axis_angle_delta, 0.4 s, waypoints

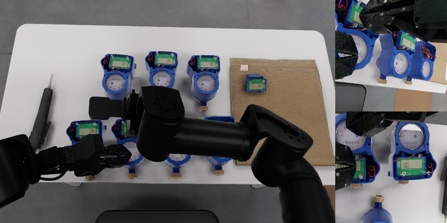R 378 93 124, 4 28 -96, 100 3 5, 0. L 299 95 117, 21 -68 -70, -96 -28 -1, 0. Camera 146 1 958, 33 -2 -94, 1 -100 3

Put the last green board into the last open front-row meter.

right position: 0.5 -1.8 2.5; rotation: 0.34 -0.94 -0.09 1.1; gripper: 1.5
left position: -0.2 0.0 1.5; rotation: 0.62 0.74 0.25 0.6
